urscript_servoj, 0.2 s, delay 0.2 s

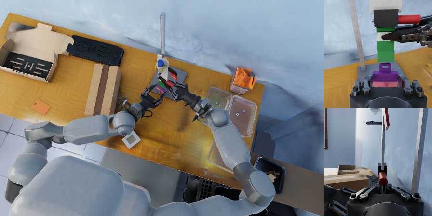R joints -7 37 -56 79 67 28 -37, 555 -34 171, 33 94 -6, 94 -32 7, 12. L joints 35 -61 34 -103 -48 20 -44, 545 -23 78, 87 -29 -40, -34 -94 -4, 58. Camera 123 -169 1282, 26 9 -96, 31 -95 0
servoj([-0.1222, 0.6399, -0.9848, 1.3740, 1.1615, 0.4881, -0.6533]) # right
rq_move(221) # right
servoj([0.6120, -1.0593, 0.5886, -1.7925, -0.8463, 0.3575, -0.7759]) # left
rq_move(90) # left

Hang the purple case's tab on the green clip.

rq_move(255) # right
servoj([0.6103, -1.0644, 0.5893, -1.7811, -0.8331, 0.3406, -0.7675]) # left
rq_move(207) # left
